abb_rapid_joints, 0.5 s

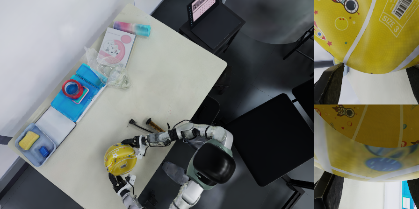R joints -59 4 56 44 -35 14 6, 379 140 78, 70 61 -37, 42 7 91, 59. L joints -12 72 -27 30 14 -29 6, 330 307 83, 89 -21 -39, -42 -8 -90, 61. Camera 194 104 1284, 14 -20 -97, -82 -58 0
T_ROB_R: MoveAbsJ [-59.0,3.6,55.7,43.7,-35.0,14.1,5.8], vmax, fine, tool0;
T_ROB_R: g_MoveTo 58.7;
T_ROB_L: MoveAbsJ [-12.3,72.0,-26.8,30.1,14.1,-29.4,5.5], vmax, fine, tool0;
T_ROB_L: g_MoveTo 61.1;

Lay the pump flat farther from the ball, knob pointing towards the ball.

T_ROB_R: MoveAbsJ [-51.7,-11.7,55.4,13.5,-36.3,23.0,17.3], vmax, fine, tool0;
T_ROB_R: g_MoveTo 47.7;
T_ROB_L: MoveAbsJ [-0.6,81.8,-23.1,31.6,7.9,-38.7,9.9], vmax, fine, tool0;
T_ROB_L: g_MoveTo 60.7;
